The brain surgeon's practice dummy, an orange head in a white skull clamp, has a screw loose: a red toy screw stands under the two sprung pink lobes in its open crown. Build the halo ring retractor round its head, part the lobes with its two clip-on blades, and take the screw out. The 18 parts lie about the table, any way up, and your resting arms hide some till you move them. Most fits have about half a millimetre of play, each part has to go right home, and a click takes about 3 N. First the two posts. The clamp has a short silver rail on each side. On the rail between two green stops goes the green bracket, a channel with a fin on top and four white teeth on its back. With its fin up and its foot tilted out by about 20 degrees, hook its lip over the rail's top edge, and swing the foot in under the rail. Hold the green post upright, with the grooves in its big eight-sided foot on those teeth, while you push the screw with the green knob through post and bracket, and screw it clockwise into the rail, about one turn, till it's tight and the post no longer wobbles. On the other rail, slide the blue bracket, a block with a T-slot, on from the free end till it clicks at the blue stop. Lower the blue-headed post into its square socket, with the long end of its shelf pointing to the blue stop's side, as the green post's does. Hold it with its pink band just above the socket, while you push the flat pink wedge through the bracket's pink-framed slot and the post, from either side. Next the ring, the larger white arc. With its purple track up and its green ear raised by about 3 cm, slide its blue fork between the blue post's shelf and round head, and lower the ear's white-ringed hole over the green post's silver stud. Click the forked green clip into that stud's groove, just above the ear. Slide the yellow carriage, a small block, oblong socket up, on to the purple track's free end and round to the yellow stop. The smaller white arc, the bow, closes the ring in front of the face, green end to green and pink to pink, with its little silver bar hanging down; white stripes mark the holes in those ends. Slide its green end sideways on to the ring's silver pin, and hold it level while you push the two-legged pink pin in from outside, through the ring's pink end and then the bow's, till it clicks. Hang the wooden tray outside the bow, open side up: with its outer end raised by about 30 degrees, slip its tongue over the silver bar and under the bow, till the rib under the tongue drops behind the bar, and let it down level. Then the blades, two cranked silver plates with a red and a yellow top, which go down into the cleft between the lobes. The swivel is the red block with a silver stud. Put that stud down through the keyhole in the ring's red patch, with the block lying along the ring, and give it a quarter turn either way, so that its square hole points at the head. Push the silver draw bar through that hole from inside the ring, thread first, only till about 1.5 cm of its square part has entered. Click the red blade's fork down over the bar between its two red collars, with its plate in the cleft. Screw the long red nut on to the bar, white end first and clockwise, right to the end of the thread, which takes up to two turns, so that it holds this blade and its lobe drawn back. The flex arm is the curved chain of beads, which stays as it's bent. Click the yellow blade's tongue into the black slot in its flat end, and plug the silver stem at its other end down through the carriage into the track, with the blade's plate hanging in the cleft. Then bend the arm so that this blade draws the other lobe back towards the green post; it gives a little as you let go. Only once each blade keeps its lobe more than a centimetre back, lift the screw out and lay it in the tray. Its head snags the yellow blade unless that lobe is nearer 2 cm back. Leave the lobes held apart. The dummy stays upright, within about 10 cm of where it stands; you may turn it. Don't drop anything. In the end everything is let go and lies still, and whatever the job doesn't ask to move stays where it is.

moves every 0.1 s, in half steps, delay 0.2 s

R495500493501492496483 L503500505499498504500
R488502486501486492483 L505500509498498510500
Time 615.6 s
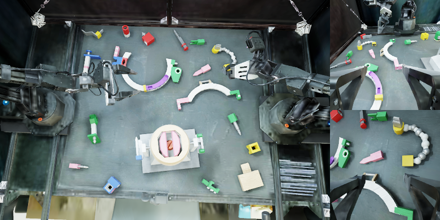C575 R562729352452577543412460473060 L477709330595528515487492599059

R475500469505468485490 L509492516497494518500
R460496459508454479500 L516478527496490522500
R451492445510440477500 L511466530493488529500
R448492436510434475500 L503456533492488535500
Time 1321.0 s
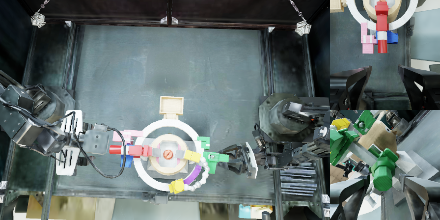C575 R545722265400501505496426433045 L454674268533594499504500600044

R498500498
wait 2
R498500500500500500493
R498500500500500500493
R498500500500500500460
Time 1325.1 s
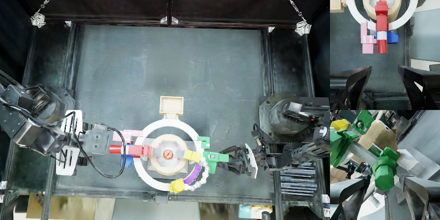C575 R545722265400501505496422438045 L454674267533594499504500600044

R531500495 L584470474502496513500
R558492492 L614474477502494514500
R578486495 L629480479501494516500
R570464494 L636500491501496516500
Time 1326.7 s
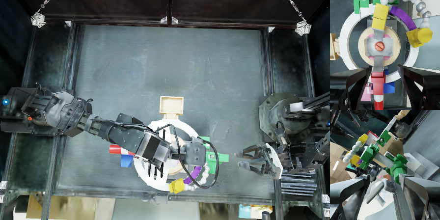C575 R559710264400501506495420440045 L499679263513599500503499600044

R505504497 L496488501
R504504499 L495488503
L497488504
L495486503
L493486503
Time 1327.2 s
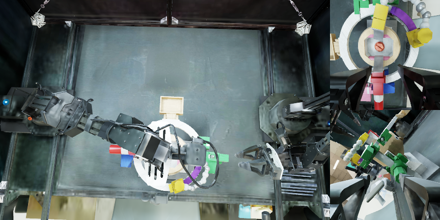C575 R560710264400501505496421439045 L499680263514599500503499600044

L495486503
L497488504
L497488504
L495486503
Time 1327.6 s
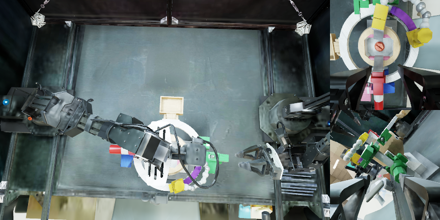C575 R560710264400501505496421439045 L499679263514599500503499600044

L495488503
L495488503
L497488504
L495486503
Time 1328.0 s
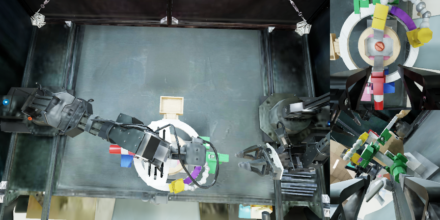C575 R560710264400501505496421438045 L499679263514599500503499600044

L495488503
L495488503
L495486503
L493486503
L493486503
L497492504
L501498506
L507510507500502500500
L509510510498502500500
L509512516496502499500
L512518522496500499500
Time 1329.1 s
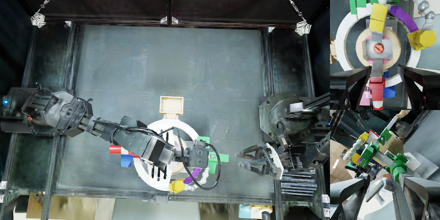C575 R560710264400501505496421438045 L501685262511599501504498600044

L511522528496500501500
L509524530
L505520527496500499500
L502514523
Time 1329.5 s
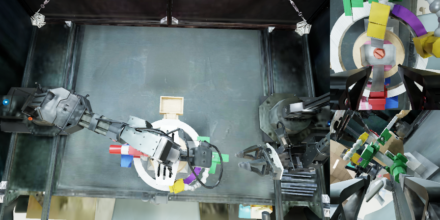C575 R560710264400501505496421438045 L503693264508600501505499600044

L497502520498500498500
L495492517
L495480515
L496474513
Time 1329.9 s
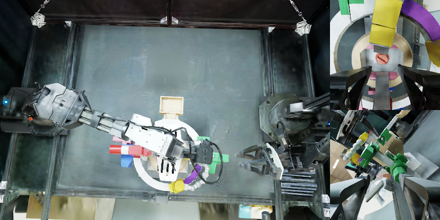C575 R560710264400501505496421438045 L504700266506600501506499600044

L498470514
L496470513
L496470513
L496470513
L496468513
L496468513
L496468513
L496468513
L496468513
L498476512
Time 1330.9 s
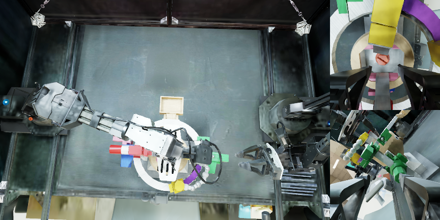C575 R560710264400501505496421438045 L504700266507600500506499600044

L499490508
L497496504
hold
hold
